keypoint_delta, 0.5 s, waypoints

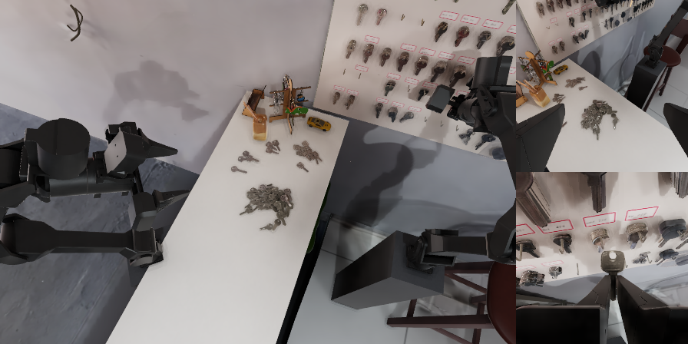R 520 637 496, 35 75 56, 85 0 -53, 4. L -157 481 248, 81 51 30, 36 -1 -93, 86. Camera 883, -2 89 46, 100 2 0

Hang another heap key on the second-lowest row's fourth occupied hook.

R501505509504499498497499502 L501499500498503500499503500
